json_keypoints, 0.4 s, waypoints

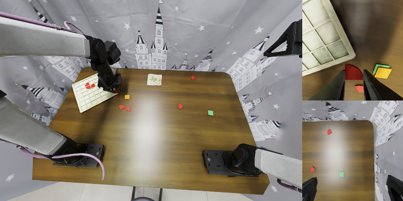R 277 -359 299, 46 0 -89, -2 -100 -1, 90. L 298 209 46, -5 1 -100, 21 -98 -2, 23. Camera 30 -3 480, 45 4 -89, 5 -100 -2
{"right": {"points": [221.9, -358.9, 406.1, 277.7, -303.7, 300.0, 275.8, -413.3, 298.7]}, "left": {"points": [303.6, 207.9, 165.5, 302.7, 188.3, 45.2, 293.6, 230.3, 46.1]}}

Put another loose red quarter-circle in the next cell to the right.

{"left": {"points": [331.3, 264.3, 179.0, 335.2, 249.2, 58.9, 324.0, 279.9, 59.1]}}
